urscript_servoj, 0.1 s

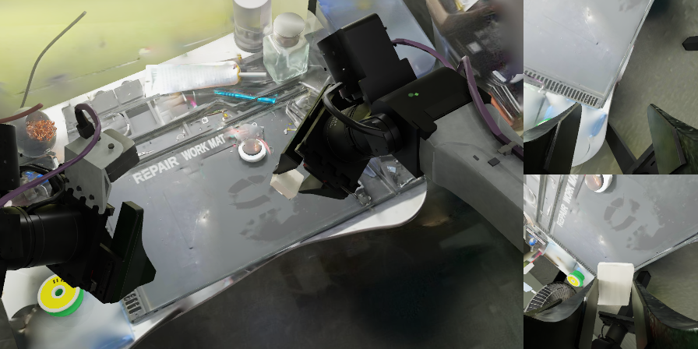R joints 23 100 78 -43 -11 63, 339 -37 125, 30 34 -89, -53 -72 -45, 33. L joints 0 78 59 -52 37 31, 257 165 137, 26 -60 -75, -65 -69 32, 69. Camera 53 35 806, 39 -4 -92, -11 -99 0
servoj([0.4024, 1.7379, 1.3534, -0.7582, -0.1976, 1.0927]) # right
rq_move(157) # right
servoj([0.0058, 1.3533, 1.0227, -0.9138, 0.6492, 0.5467]) # left
rq_move(53) # left

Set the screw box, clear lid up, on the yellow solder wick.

servoj([0.3081, 1.6750, 1.3073, -0.6821, -0.5040, 1.1507]) # right
rq_move(187) # right
servoj([0.0080, 1.3022, 0.8352, -0.5119, 0.7958, 0.2971]) # left
rq_move(52) # left
